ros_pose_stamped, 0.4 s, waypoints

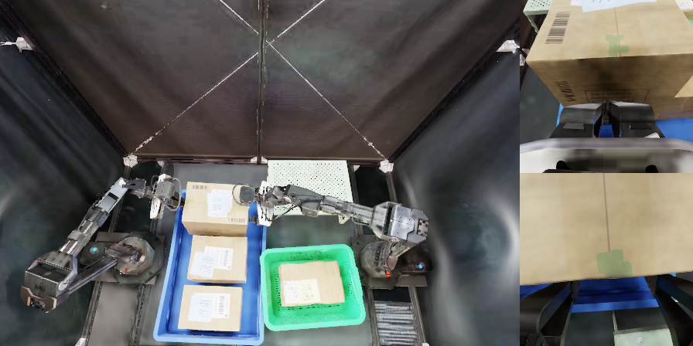R 146 27 185, 3 56 -83, 100 -5 0, 64. L 161 265 200, -2 -75 -66, -100 5 -3, 0. Camera -166 8 1139, 44 -1 -90, 1 -100 2
right_pose: {position: {x: 0.1461, y: 0.0268, z: 0.1846}, orientation: {x: -0.694, y: -0.658, z: -0.211, w: 0.200}}
right_gripper: {position: 0.0642}
left_pose: {position: {x: 0.1612, y: 0.2654, z: 0.2003}, orientation: {x: 0.623, y: -0.666, z: 0.292, w: 0.287}}
left_gripper: {position: 0.0000}

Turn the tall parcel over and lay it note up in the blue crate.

right_pose: {position: {x: 0.1432, y: 0.0371, z: 0.1547}, orientation: {x: -0.683, y: -0.658, z: -0.236, w: 0.210}}
left_pose: {position: {x: 0.1602, y: 0.2623, z: 0.1519}, orientation: {x: 0.627, y: -0.657, z: 0.290, w: 0.302}}
